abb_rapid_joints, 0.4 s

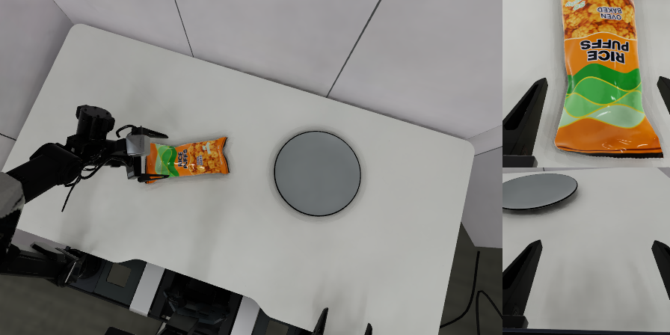R joints 1 1 -1 3 -1 2, 117 -343 84, 100 -1 -6, -2 -100 -5, 96. L joints -8 101 -54 9 -41 47, 333 184 67, 33 -71 -63, -92 -40 -2, 96. Camera 236 -80 844, 18 6 -98, 33 -95 0
T_ROB_R: MoveAbsJ [0.7,1.1,-1.1,3.4,-1.3,2.4], vmax, fine, tool0;
T_ROB_R: g_MoveTo 96.4;
T_ROB_L: MoveAbsJ [-8.1,100.6,-54.2,9.4,-41.0,47.5], vmax, fine, tool0;
T_ROB_L: g_MoveTo 96.4;

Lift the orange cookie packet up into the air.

T_ROB_L: MoveAbsJ [-10.4,106.6,-45.4,-5.7,-39.9,44.6], vmax, fine, tool0;
T_ROB_L: g_MoveTo 91.4;
